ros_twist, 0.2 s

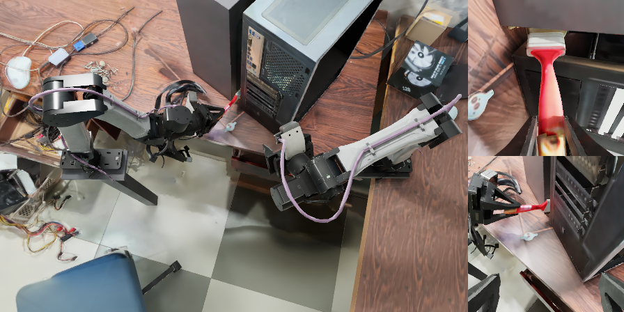R -5 -117 222, 77 39 -51, 45 -89 0, 74. L 142 51 90, 51 -78 -37, 24 -28 93, 19. Camera -287 -6 979, 30 1 -95, 1 -100 -1

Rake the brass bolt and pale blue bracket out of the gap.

right_twist: {linear: {x: 0.000, y: 0.000, z: 0.000}, angular: {x: 0.00, y: 0.00, z: 0.00}}
right_gripper: {position: 0.075}
left_twist: {linear: {x: -0.019, y: 0.018, z: 0.000}, angular: {x: 0.00, y: 0.00, z: 0.00}}
left_gripper: {position: 0.000}
